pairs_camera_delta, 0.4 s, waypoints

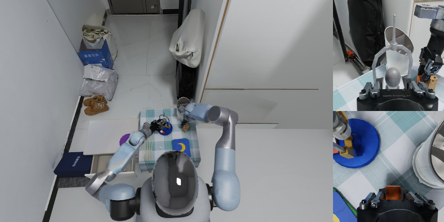R 135 124 1457, -12 44 89, 60 -68 42, 32. L -20 79 1361, 58 -34 74, 77 53 -36, 43. Camera 1327, -2 -54 -84

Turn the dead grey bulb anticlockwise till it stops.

R: rotation rx=+0.0 ry=+0.0 rz=-0.1 grip=-32 | L: position x=+2 y=+0 z=+0 rotation rx=+0.1 ry=+0.1 rz=+0.0 grip=+1
